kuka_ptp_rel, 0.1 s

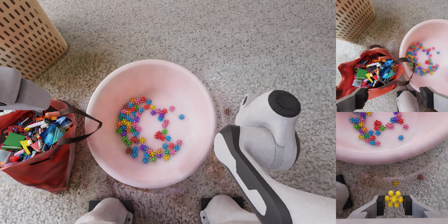R joints -2 -29 -4 -170 0 139 -29, 306 -254 203, -3 3 -100, 94 -35 -4, 27. L joints 7 -39 9 -139 7 101 58, 330 341 442, 0 2 -100, -1 -100 -2, 77. Camera 190 -10 871, 27 -1 -96, -2 -100 0

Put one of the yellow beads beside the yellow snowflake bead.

R: PTP_REL {A1 -0.10, A2 6.95, A3 -1.27, A4 0.25, A5 0.76, A6 6.33, A7 -1.39}
R: GRIP(22.0)
